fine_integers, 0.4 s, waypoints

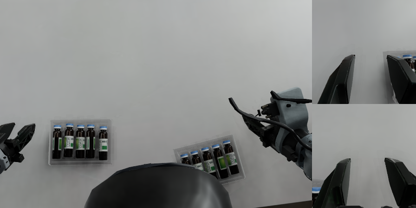R 202 -195 51, 60 33 -73, 24 -94 -23, 40. L 213 266 57, 61 -27 -74, -16 -96 22, 39. Camera 118 11 723, 18 -1 -98, -8 -100 0
20229,-19460,5058,-26647,-2135,-9556,4006,21282,26603,5679,27057,-1077,9633,3926

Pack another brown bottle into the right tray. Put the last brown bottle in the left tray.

20802,-19766,5377,-26650,-2106,-9793,4038,21646,26956,5855,27116,-1072,9781,4012
